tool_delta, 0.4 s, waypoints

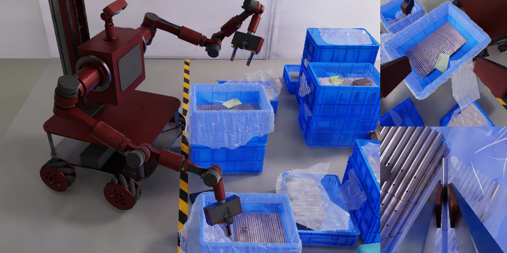R 164 1345 1144, 20 91 -36, -87 0 -49, 7. L 269 893 1930, -34 83 -45, -78 1 62, 92. Camera 1463, 0 56 83, 100 0 0

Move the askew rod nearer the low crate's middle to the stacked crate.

R549495360502500497493 L502499502500500500500
